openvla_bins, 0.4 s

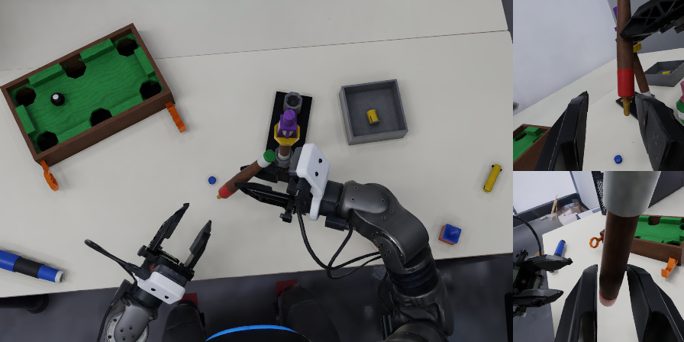R -14 10 788, -96 -23 18, 29 -82 49, 17. L -87 69 809, 53 -84 8, 81 53 23, 36. Camera 946, 0 -26 -96

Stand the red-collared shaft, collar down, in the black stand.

158 113 113 129 141 132 0 140 130 137 104 137 139 113
